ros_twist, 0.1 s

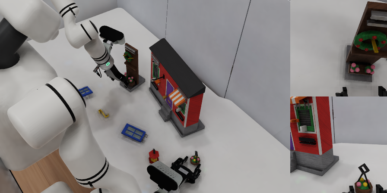R 376 -244 22, 91 28 -30, 29 -96 -1, 43. L 384 183 62, 38 8 -92, 27 -96 2, 62. Camera -104 -627 989, 41 54 -73, 80 -60 0

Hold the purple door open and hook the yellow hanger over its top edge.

right_twist: {linear: {x: 0.000, y: 0.000, z: 0.000}, angular: {x: 0.00, y: 0.00, z: 0.00}}
right_gripper: {position: 0.044}
left_twist: {linear: {x: -0.070, y: -0.017, z: -0.007}, angular: {x: -0.40, y: 0.42, z: 0.44}}
left_gripper: {position: 0.055}
